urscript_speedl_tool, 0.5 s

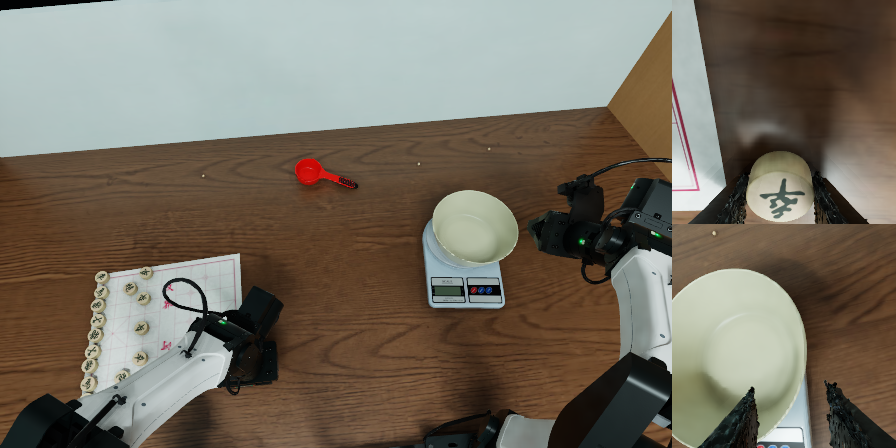R 350 635 353, -19 74 65, 96 27 -3, 32. L -168 798 139, -1 100 2, 99 1 11, 25. Camera 813, -2 87 50, 100 2 0

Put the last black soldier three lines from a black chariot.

speedl(in_tool([0.000, 0.000, 0.000, 0.00, 0.00, 0.00]), a=5) # right
rq_move(166) # right
speedl(in_tool([0.016, 0.008, -0.058, -0.16, 0.26, -0.01]), a=5) # left
rq_move(194) # left
